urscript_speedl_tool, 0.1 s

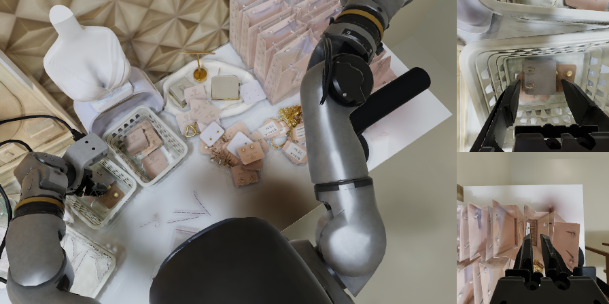R 260 549 428, 40 88 24, 53 -1 -85, 11. L -281 708 196, 16 97 17, 75 -1 -66, 55. Camera 743, 0 94 34, 100 0 0

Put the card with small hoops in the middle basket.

speedl(in_tool([0.000, 0.000, 0.000, 0.00, 0.00, 0.00]), a=5) # right
rq_move(222) # right
speedl(in_tool([-0.016, -0.001, -0.122, 0.00, 0.00, 0.00]), a=5) # left
rq_move(82) # left
